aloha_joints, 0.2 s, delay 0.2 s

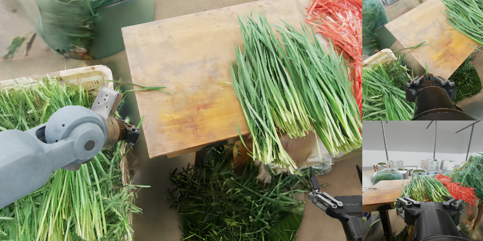R joints -97 78 34 129 11 -13 -3, 424 -209 116, 96 15 -23, 15 -99 0, 104. L joints -29 -19 79 -112 -106 37 -28, 486 262 50, 43 -16 -89, -35 -94 0, 6. Camera 171 106 820, 42 5 -91, 12 -99 0
[-0.499, -0.340, 1.370, -1.951, -1.847, 0.642, -0.494, 0.06, -1.684, 1.359, 0.586, 2.258, 0.188, -0.233, -0.050, 1.00]

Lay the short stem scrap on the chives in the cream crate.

[-0.510, -0.046, 1.409, -1.935, -1.517, 0.658, -0.124, 0.00, -1.684, 1.359, 0.586, 2.258, 0.188, -0.233, -0.050, 1.00]
